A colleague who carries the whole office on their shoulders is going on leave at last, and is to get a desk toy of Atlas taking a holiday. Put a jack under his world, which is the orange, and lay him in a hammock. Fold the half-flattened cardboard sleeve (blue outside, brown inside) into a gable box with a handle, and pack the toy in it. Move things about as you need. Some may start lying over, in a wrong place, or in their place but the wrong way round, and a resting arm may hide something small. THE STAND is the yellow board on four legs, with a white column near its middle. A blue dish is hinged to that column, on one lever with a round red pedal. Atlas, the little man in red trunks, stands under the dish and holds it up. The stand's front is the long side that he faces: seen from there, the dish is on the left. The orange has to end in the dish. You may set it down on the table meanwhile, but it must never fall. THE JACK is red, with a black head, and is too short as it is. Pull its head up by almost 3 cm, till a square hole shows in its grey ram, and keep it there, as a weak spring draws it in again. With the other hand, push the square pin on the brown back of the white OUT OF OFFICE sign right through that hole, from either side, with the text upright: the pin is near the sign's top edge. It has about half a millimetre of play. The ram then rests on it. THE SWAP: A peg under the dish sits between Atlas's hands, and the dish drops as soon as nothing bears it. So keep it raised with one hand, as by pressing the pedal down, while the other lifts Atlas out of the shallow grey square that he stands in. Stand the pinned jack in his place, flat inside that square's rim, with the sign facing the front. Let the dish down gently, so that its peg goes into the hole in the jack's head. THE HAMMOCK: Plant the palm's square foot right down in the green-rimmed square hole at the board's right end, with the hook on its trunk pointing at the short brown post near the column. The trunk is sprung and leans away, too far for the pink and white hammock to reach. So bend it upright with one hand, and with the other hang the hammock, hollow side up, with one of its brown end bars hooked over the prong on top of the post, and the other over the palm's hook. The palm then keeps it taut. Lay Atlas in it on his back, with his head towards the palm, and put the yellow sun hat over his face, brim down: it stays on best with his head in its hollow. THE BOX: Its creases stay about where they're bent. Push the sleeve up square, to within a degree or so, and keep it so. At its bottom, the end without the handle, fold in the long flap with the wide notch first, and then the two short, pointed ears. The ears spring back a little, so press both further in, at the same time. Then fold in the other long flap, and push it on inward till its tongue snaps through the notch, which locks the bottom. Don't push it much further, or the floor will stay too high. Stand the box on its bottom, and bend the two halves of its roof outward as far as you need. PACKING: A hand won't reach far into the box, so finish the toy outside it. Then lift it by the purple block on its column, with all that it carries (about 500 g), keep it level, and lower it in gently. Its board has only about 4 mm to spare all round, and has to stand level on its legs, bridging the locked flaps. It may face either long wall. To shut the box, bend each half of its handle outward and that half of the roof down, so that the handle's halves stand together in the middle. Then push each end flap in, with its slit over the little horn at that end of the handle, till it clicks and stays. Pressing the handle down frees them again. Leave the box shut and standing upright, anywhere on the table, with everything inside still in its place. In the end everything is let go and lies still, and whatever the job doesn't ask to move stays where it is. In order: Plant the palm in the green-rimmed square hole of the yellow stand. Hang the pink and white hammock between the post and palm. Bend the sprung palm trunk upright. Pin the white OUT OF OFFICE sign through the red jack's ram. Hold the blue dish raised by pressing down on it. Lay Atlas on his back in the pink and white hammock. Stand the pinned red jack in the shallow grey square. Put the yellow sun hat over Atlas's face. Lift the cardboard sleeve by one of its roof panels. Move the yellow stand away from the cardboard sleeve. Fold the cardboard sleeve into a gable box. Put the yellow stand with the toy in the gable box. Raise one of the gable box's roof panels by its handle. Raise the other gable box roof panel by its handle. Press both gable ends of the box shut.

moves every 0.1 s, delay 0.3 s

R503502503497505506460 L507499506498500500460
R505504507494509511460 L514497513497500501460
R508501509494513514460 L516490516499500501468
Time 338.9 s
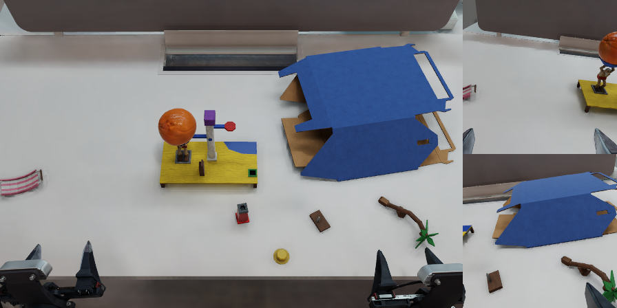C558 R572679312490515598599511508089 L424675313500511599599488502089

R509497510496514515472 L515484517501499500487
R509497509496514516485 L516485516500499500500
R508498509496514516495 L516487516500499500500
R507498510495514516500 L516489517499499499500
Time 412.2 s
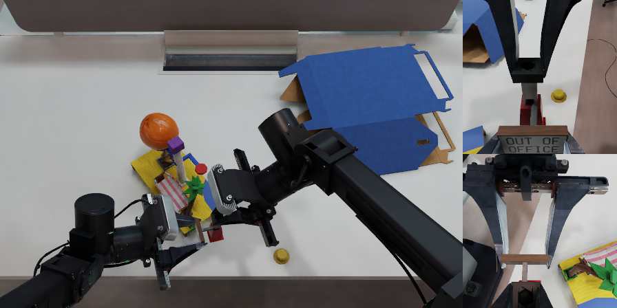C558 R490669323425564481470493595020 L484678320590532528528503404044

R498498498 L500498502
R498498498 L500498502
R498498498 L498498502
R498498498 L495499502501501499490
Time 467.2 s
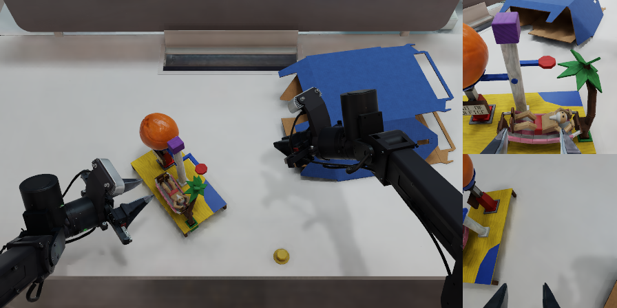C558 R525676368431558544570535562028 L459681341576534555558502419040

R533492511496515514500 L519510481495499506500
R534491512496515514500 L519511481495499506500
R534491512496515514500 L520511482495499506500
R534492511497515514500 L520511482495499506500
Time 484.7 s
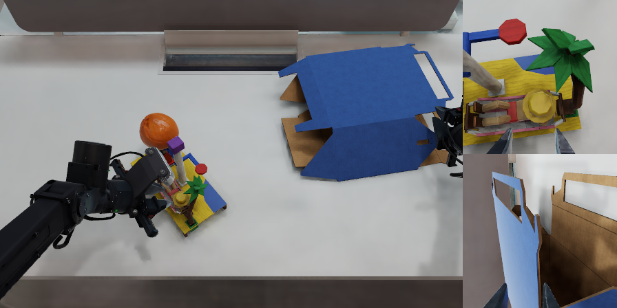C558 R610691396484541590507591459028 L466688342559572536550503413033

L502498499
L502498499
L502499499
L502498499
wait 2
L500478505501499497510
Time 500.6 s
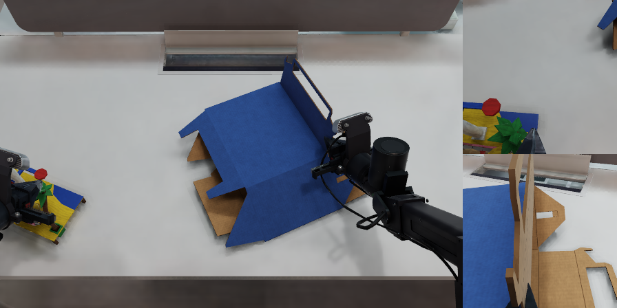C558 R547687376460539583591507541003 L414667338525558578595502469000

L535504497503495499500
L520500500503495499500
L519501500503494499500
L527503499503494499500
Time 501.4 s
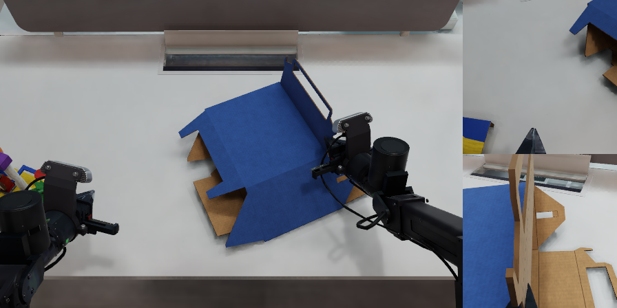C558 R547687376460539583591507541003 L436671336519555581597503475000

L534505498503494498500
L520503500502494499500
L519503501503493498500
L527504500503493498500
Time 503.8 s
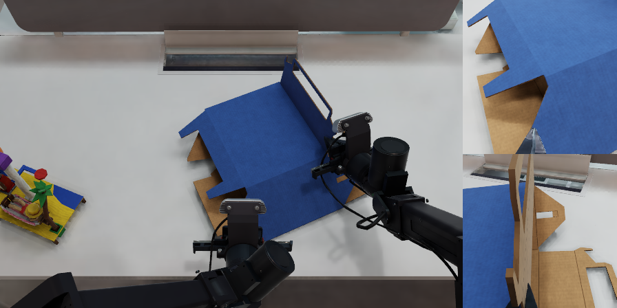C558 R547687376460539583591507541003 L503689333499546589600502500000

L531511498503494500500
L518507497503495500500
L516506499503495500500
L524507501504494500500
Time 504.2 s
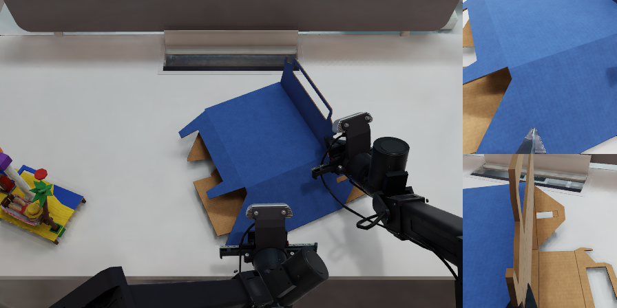C558 R547687376460539583591507541003 L514693333496545589600502503000

L530512499503494500500
L517508498502496501500
L515508500503496501500
L520509503504495500500
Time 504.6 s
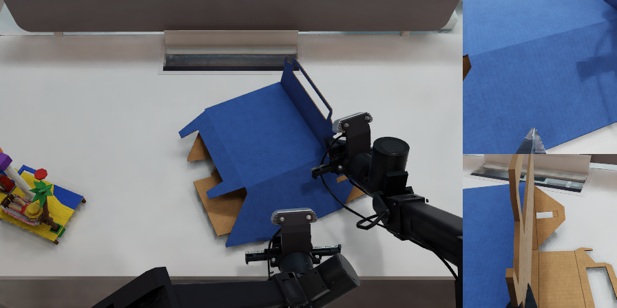C558 R547687376460539583591507541003 L524697333493544590600501508000

L521513502503495500500
L517511499503496501500
L507503500503497501500
L502502503503497501500
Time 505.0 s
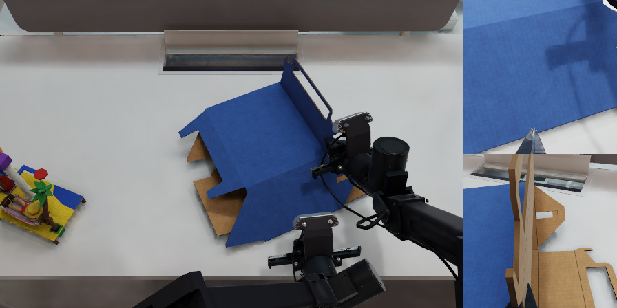C558 R547687376460539583591507541003 L534703334490543590599501511000

L501503507503497501500
L501505508503497501500
L500504507503498501500
L499502507503498501500
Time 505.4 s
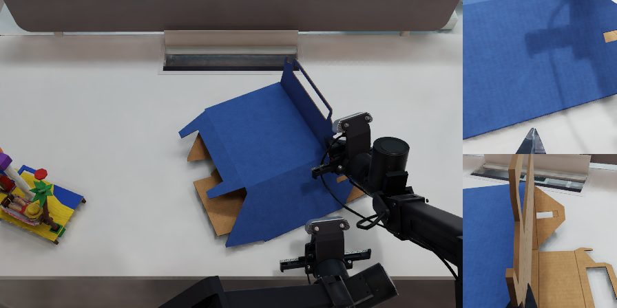C558 R547687376460539583591507541003 L539707334488543590599501513000

L501500506503498500500
L501500506503498500500
L501501505503498501500
L500501504503498501500
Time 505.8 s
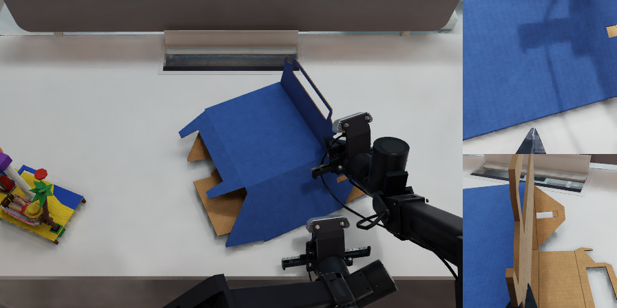C558 R547687376460539583591507541003 L539709336487543590599501514000

L498498502503498501500
L497496502503498501500
L497495502503499501500
L497495501502499501500
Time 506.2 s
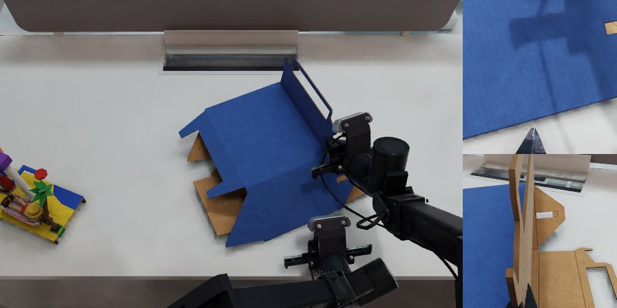C558 R547687376460539583591507541003 L540711338487543590599500514000

L497495501502498501500
L497494501502498501500
L497495501
L497497501
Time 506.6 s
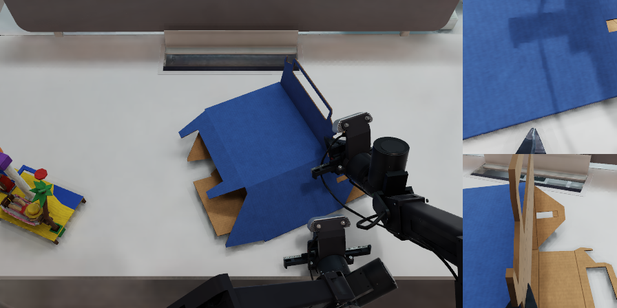C558 R547687376460539583591507541003 L540712338487542590599501514000

L497497501
L497496501
L497496501
L497497501
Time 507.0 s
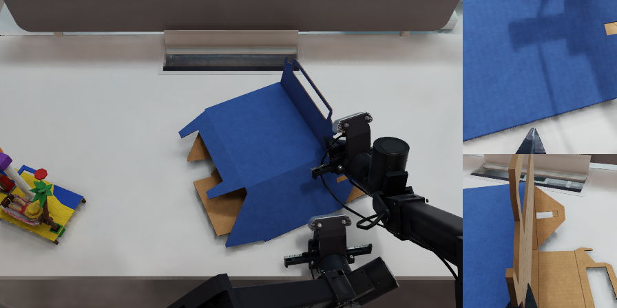C558 R547687376460539583591507541003 L540711338487542590599501514000

L497497501
L497496501503499501500
L497496501
L497496501502498501500
L497494501502498500500
L497495501503498500500
L497496501503498500500
L497495501503498500500
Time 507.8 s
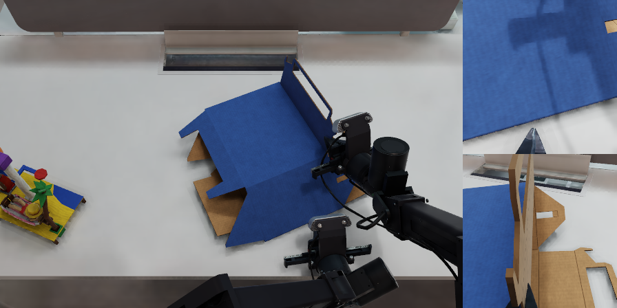C558 R547687376460539583591507541003 L540711338487542590599501514000

L497495501
L497495501
L495494501504498501500
L494493502505497501500
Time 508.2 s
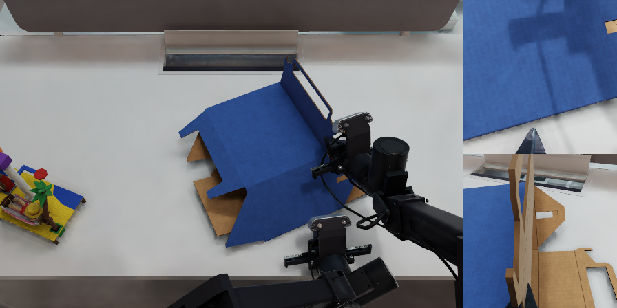C558 R547687376460539583591507541003 L540712338487542590599501514000

L495493502505497501500
L497492502504498500500
L497493501503498500500
L497494501503499500500
L497494501503499501500
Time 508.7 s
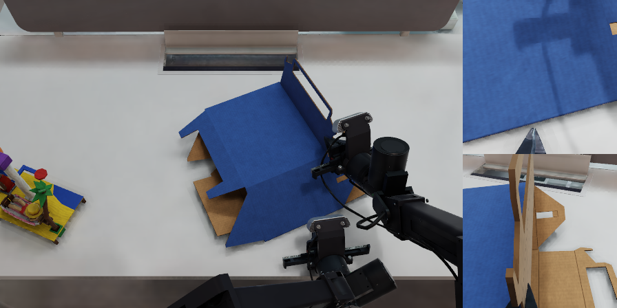C558 R547687376460539583591507541003 L539712338486541590599501515000

L498492501503498500500
L498490502503498500500
L498492501503498500500
L497493501
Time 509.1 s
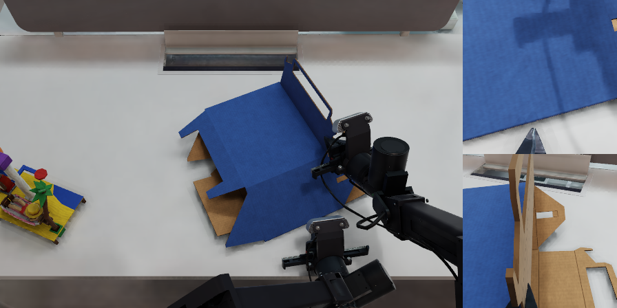C558 R547687376460539583591507541003 L539712338486540590599502515000

L497493501
L497493501
L497493501
L497493501
L496496504
L496501507
L497502505
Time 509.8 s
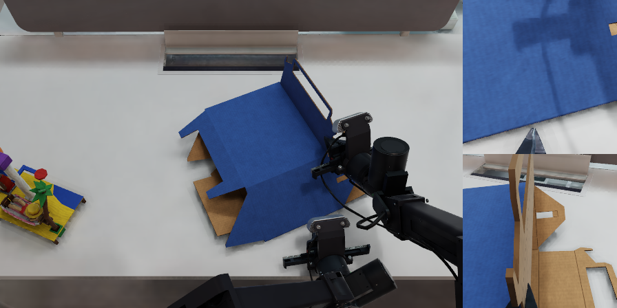C558 R547687376460539583591507541003 L539712338486540591599501515000

L498501503
R503499496
R507499493500500501498
R508492489
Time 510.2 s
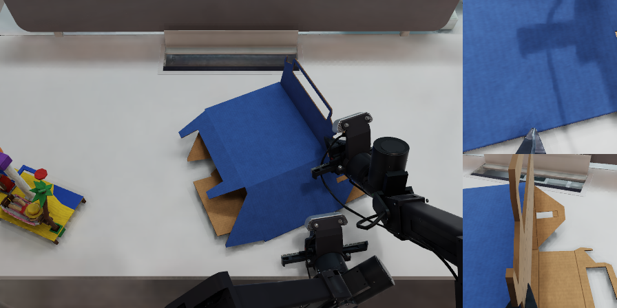C558 R547687376460539583591507541003 L538712340485538591599500517000

R505485486
R506483483
R505485483 L498501501
R506487482 L498501501
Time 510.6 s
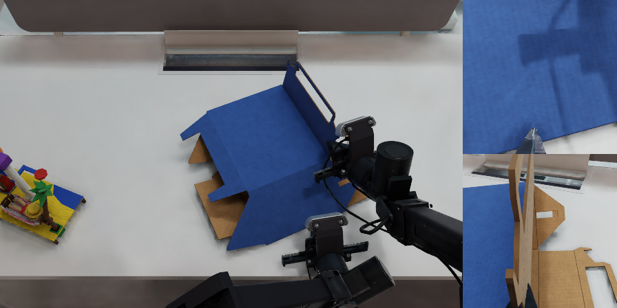C558 R548686374460539583591508540003 L539711339485538591599500516000

R506489481 L498501501
R507491480 L498501501
R506493480 L498500501
R506494480
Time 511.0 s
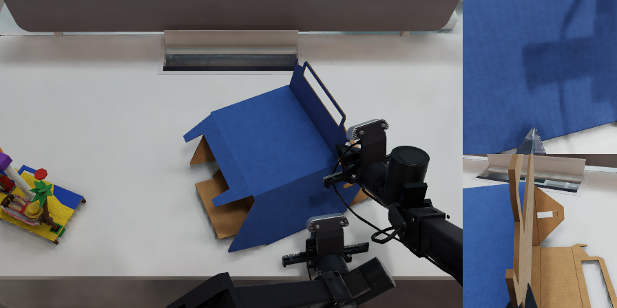C558 R551681367460538583591508540003 L539711339485538591599500516000

R506495480
R507497479
R507499478
R507501478
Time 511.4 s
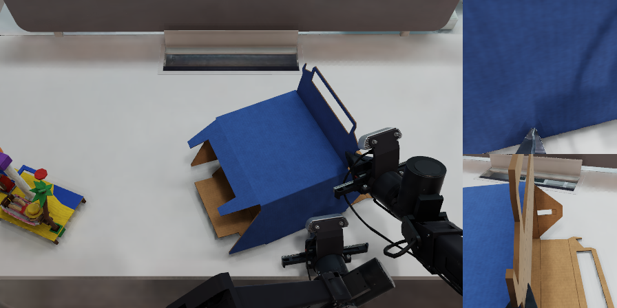C558 R554678361460538583591508540003 L539712339485538591599501516000

R507503479
R504503487
R501502494
R499502497
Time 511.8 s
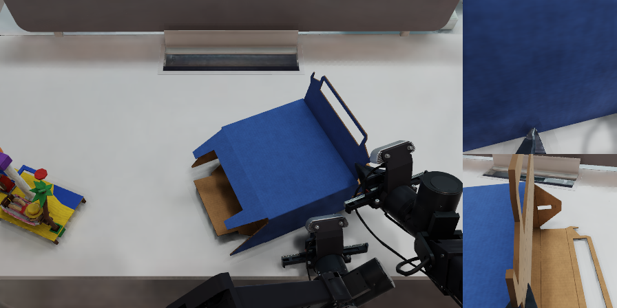C558 R558677353460538583591508540003 L539712339485538591599501516000

R499502497
R497501503 L503492493
R495500509 L506484486
R497499508 L509478481
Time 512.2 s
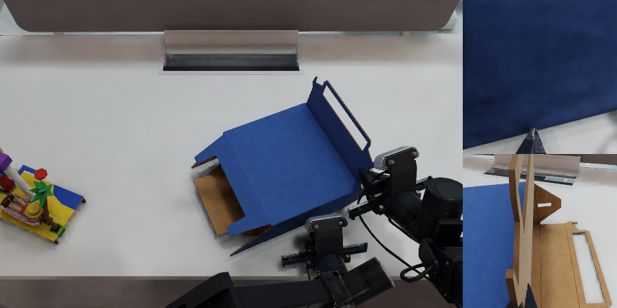C558 R558677351459538583591508541003 L539712339485538591599501516000

R499500504 L512476476
L507478469499502499500
R501499502 L501479465499503499500
L499479463499503499500
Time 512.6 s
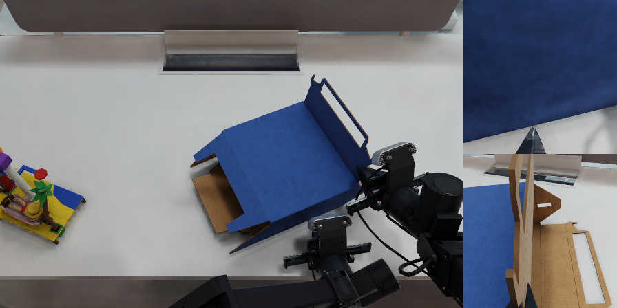C558 R558677353459538583591509541003 L540706335483538591599502517000

L498480463499504499500
L496480463498505500500
L496480466498506500500
L495477471497508500500
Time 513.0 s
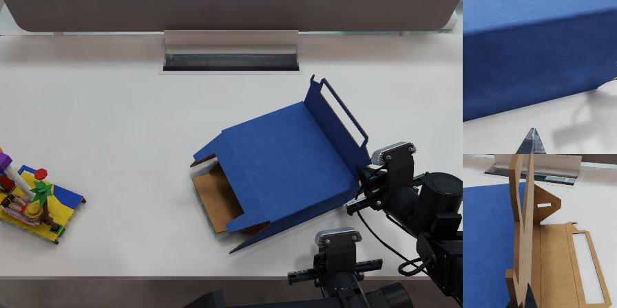C558 R558677353459538583591508541003 L540698325486540591599502514000

L493474474496511500500
L494474477496512500500
L495473483496516501500
L493475489495519502500
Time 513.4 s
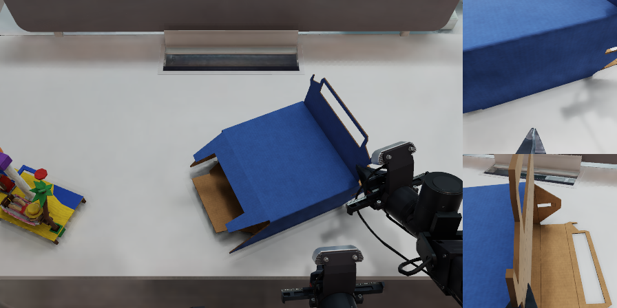C558 R558677353459538583591509541003 L535688314493542591600504505000

L493476498495521502500
L494478505495522502500
L495483510495522503500
L497486511496523502500
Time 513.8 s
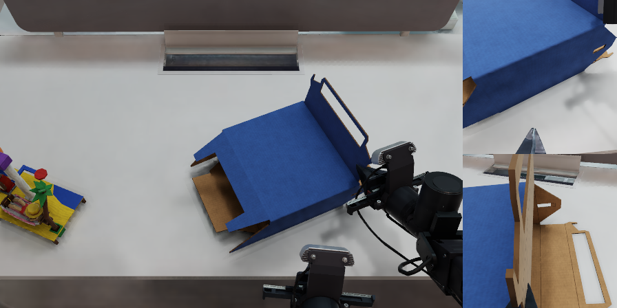C558 R558677353459539583591508541003 L530677310510546588599505486000

L497488513496523502500
L497489515496524502500
L496491516496524502500
L496493516496524502500
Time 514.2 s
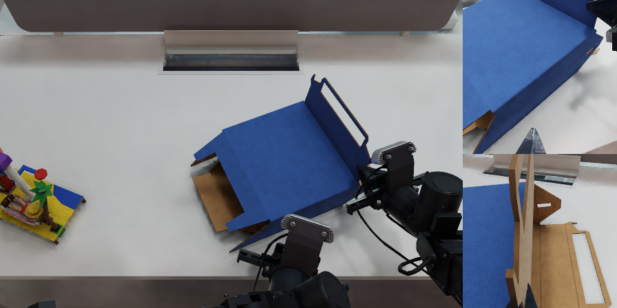C558 R558677353459539583591508541003 L524671316526552581594507466000

L496495516496524502500
L496496516496525502500
L494499515496525502500
L493500514496525502500
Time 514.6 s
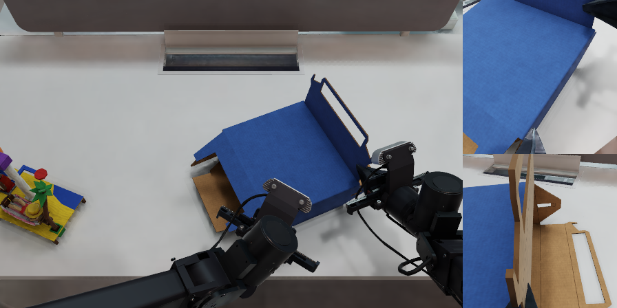C558 R558677353459539583591508541003 L518668326542558570583507444000

L491502511496525501500
L490506509496525501500
L489516499496523501500
L489519490497519501500
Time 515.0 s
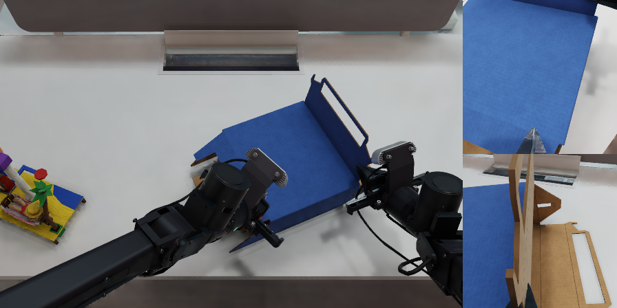C558 R558677353459539583591508541003 L511668335555564554566506425000

L492517486497516500500
L498508488498512499500
L502506489500509497500
L504508488500507497500
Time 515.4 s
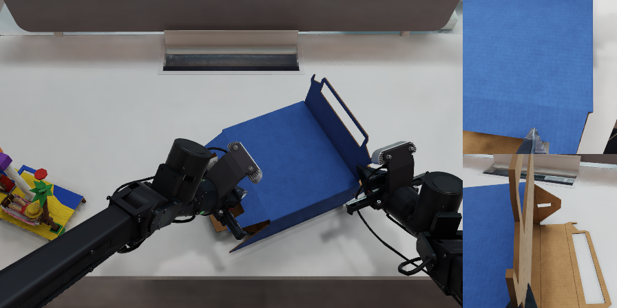C558 R558677353459539583591508541003 L502676336562569536548503412000

L506507489500506497500
L507504492500505497500
L507502493501504496500
L507502493500504496500
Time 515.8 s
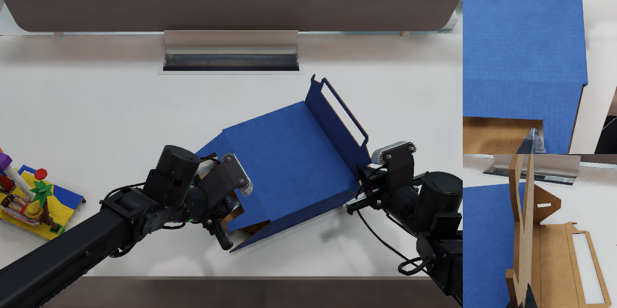C558 R558677353459539583591508541003 L500679333563570533544502410000

L507502493500505496500
L507502493500505496500
L507501493500505497500
L509498494501504497500
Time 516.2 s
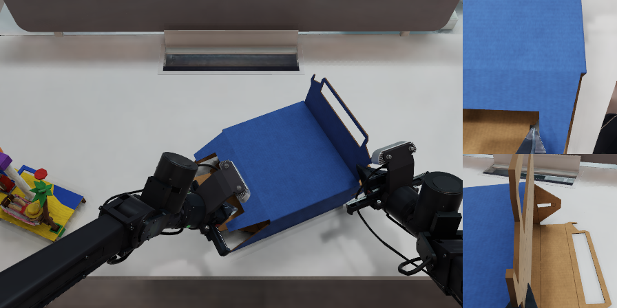C558 R558677353459539583591508541003 L499682332564570532544502410000

L509496495501504496500
L509496496500504497500
L509496496500504497500
L509497495500504497500
